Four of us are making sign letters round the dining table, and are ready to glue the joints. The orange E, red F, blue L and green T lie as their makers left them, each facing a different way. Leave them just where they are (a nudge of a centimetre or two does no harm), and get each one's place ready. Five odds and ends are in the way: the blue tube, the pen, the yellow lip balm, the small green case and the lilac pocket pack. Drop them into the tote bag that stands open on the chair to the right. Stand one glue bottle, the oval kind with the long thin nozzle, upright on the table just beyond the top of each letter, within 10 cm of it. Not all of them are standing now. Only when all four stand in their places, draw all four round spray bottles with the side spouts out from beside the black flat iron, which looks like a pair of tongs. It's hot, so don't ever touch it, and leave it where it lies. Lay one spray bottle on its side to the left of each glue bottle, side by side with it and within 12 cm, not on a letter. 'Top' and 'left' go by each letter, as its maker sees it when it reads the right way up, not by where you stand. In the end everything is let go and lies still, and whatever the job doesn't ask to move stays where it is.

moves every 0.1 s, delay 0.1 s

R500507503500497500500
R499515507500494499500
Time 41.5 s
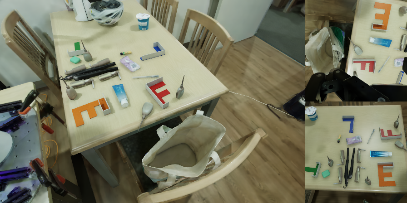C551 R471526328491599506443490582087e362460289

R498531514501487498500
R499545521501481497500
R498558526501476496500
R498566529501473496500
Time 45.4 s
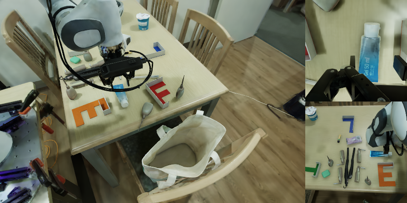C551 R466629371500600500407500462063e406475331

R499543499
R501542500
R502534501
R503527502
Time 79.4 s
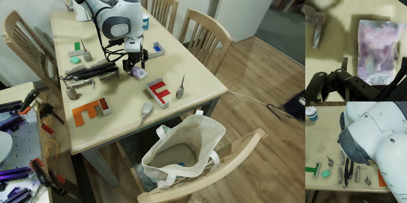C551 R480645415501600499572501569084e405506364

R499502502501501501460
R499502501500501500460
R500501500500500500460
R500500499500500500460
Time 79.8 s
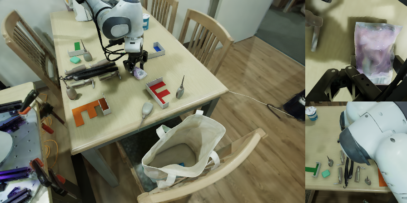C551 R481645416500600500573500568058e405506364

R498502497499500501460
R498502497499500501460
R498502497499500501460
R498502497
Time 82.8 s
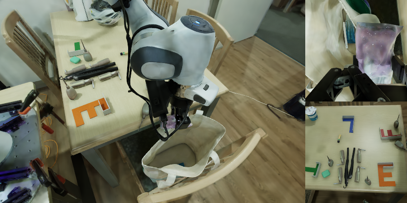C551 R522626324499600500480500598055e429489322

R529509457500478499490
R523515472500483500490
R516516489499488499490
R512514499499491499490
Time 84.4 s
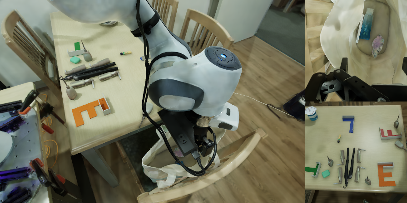C551 R531632309500600499457501590086e437496314

R497498500
R497499500
R497499500
R497499499
R497499499
R497499500
R498500500
hold
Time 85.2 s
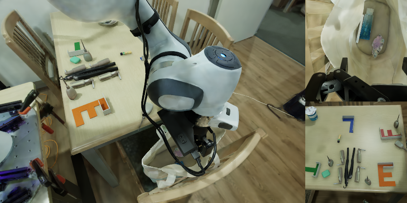C551 R531632309500600499457501590086e436496314

hold
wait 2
R500490501
R500481500
R493477514501501501500
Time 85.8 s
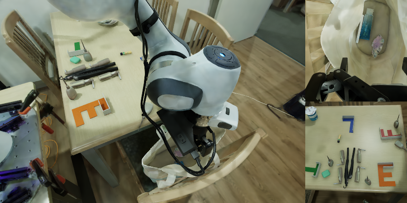C551 R531631309500600499457501590086e436495314

R484476529
R471482552503502503500
R461487569504504504500
R454492579504504504500
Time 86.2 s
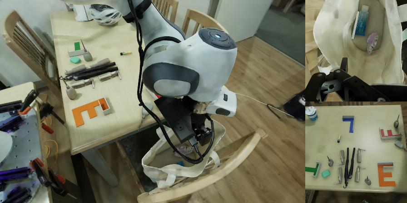C551 R529625317502600501456500590086e432491317

R453494583505505504500
R454495583505506503494
R457495581506506502494
R459495580506506502489
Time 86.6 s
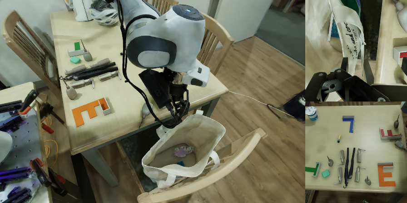C551 R516624343498600504456496590082e425486324

R460496580506506502493
R461496580506507502486
R461496581505507502491
R462496581505507502484
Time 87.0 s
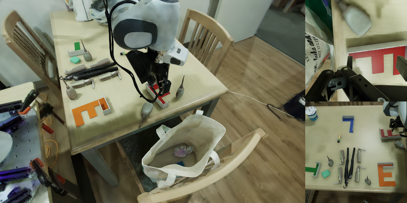C551 R503623367497600508458491590067e420484330

R462496581505506503490
R463496582506506503485
R464497582506507503492
R467497584506507503488
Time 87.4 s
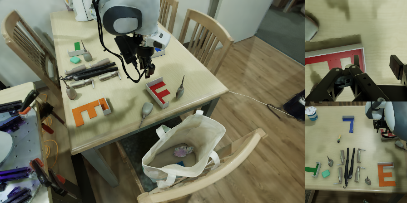C551 R490622391495599512460487591049e415483336

R468497586506507503494
R470499588505507503493
R471503590505506503500
R471506591505506503500
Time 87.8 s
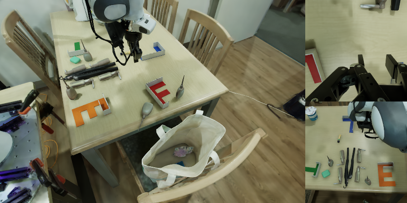C551 R476618418495598517462482591037e410485343

R471508591505506504500
R474510586505506504500
R477511581504506504500
R484515565503506504500
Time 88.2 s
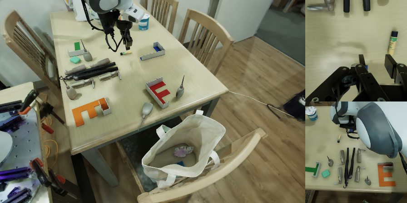C551 R467618439495598521463478590037e407489350

R490518552502506505500
R497521535501505505500
R502522523501505505500
R504518516501504504500
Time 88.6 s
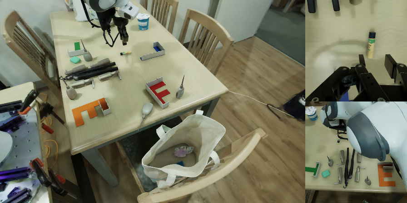C551 R462622452495597523465476591037e406495356

R503513513501504504500
R503508512501504504500
R503506511501504504500
R502505511501504504500
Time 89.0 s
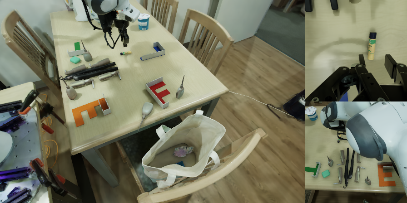C551 R462623452494597523465476591037e407497358

R502506510501504504500
R502506509501503504500
R501504507500502503500
R501501504
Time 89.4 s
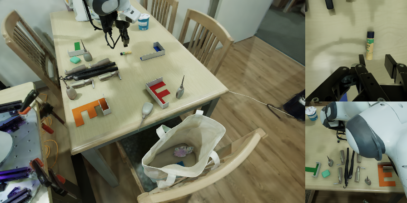C551 R463625454493597524468475591037e407499358

R501498502
R500497501
R499497499
R499499498
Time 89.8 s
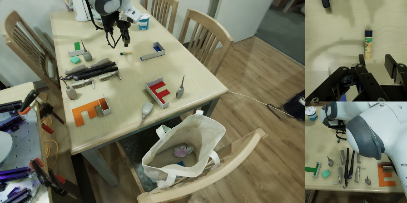C551 R463625456492597524469474592037e408501359

R498499498
R499500498
R499500497
R499500497
R499500497
R499500497
R499500497
R499500497
R499499498
R499499498
R500498499
R500498499
R500504501
R499511503
R498526506
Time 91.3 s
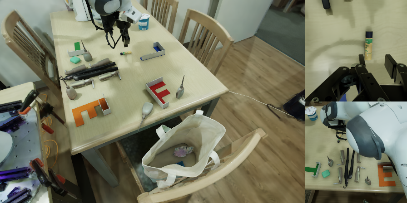C551 R463626455491597524469475592037e409501359

R498539511
R499545514501499499500
R502546518
R505539520502499498500
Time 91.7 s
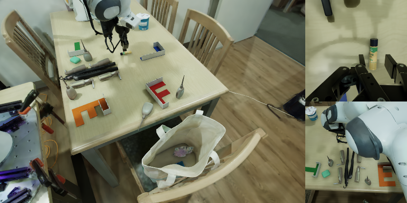C551 R460633454490597522469476592037e409504361

R507532521503499497500
R508524520503499497500
R507520519503499497500
R507514517503499497500
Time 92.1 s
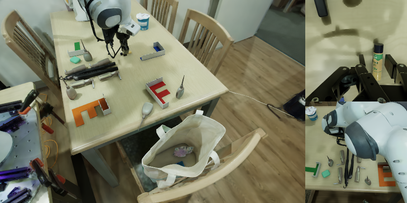C551 R460641456490597522469476592037e411510363

R507510515502499497500
R507508514502499498500
R507506513502499498500
R506507511502499498492
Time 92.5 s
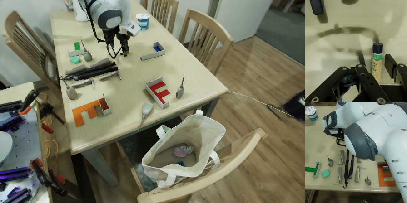C551 R460642457490597523469475592037e411512364

R505507510502499498492
R504508509501499498487
R504506507501499498493
R503504505501499498489
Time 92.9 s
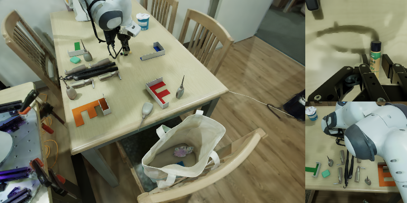C551 R461644459491597524469475592022e411514364

R503501502501500499494
R502500499500500499478
R501500498500500500483
R501499497500500500484
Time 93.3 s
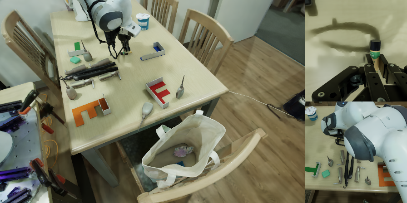C551 R461644460492597524468474591015e411515365

R500499497500500500484
R500499497500500500484
R499500498
R499500498
R498500498
R498499498
R498499498
R498499498
R498499498
R498499498
R498499498
R498499498
R498499498
